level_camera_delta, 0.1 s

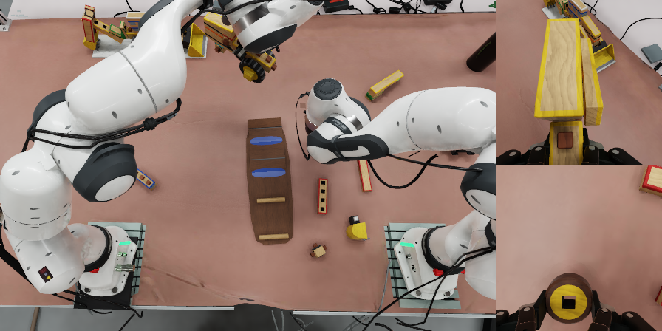R 211 1003 419, 9 100 1, 30 -2 -96, 51. L -39 707 588, -41 85 33, 58 -4 81, 32. Camera 1057, -2 95 31, 100 3 0

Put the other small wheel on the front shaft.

R477484500503481479460 L500500500500500500468
